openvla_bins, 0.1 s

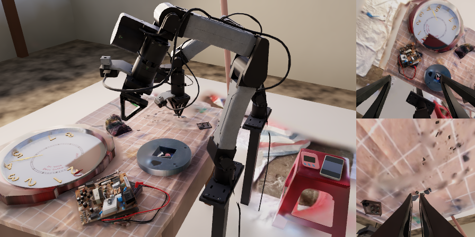R 0 -27 1283, 1 87 50, -51 -42 75, 17. L -129 -33 760, -45 77 45, -2 -51 86, 98. Camera 644, -1 -87 -50

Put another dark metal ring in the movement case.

127 129 129 128 121 124 42 128 128 128 128 128 128 255
